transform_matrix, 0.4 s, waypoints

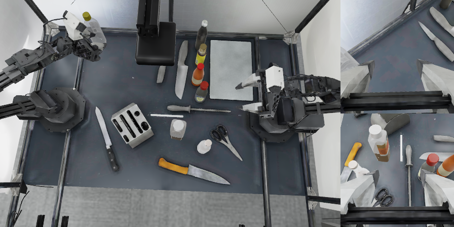R 1 -244 298, -1 81 -58, 100 1 0, 62. L 224 273 239, 61 -51 -60, -64 -77 1, 61. Camera -267 -27 1037, 26 1 -96, 5 -100 0
right matrix: -0.001 1.000 -0.006 0.001 0.580 0.005 0.815 -0.244 0.815 -0.002 -0.580 0.298; gripper: 0.062
left matrix: 0.466 -0.637 0.614 0.224 -0.377 -0.771 -0.514 0.273 0.800 0.008 -0.599 0.239; gripper: 0.061

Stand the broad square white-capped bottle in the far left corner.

right matrix: -0.001 1.000 -0.006 0.000 0.580 0.005 0.815 -0.244 0.815 -0.002 -0.580 0.298
left matrix: 0.308 -0.885 0.349 0.113 -0.580 -0.465 -0.669 0.164 0.755 0.003 -0.656 0.242; gripper: 0.062
